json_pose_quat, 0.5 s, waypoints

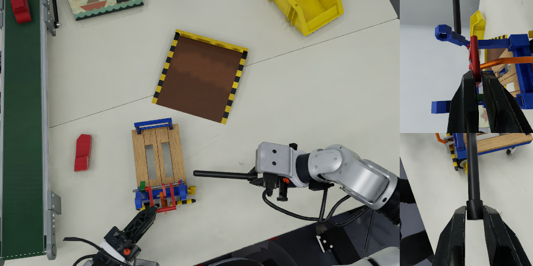R 230 -124 155, 28 65 -71, 91 -41 -2, 15. L 236 74 135, 51 -86 -3, -4 1 -100, 7. Camera 78 37 947, 32 -11 -94, -33 -94 0
{"right": {"position": [0.230, -0.124, 0.155], "rotation": [0.213, -0.778, -0.500, -0.314], "gripper": 0.015}, "left": {"position": [0.236, 0.074, 0.135], "rotation": [0.175, -0.203, 0.690, -0.673], "gripper": 0.007}}

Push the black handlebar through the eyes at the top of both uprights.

{"right": {"position": [0.220, -0.123, 0.167], "rotation": [0.253, -0.710, -0.589, -0.290], "gripper": 0.000}, "left": {"position": [0.236, 0.075, 0.135], "rotation": [0.177, -0.204, 0.689, -0.673], "gripper": 0.000}}
